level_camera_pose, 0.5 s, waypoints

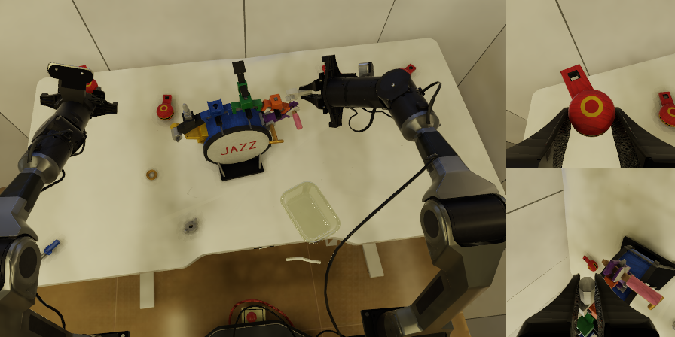R 115 662 500, -61 62 48, 17 70 -69, 14. L -369 667 508, -16 52 84, 97 26 2, 39. Camera 868, 0 90 43, 100 1 0
R529666375439562548517570431014 L408667377484552584597526502039

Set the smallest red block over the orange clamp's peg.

R529666375439562548517570431000 L442640381488548587598522501000
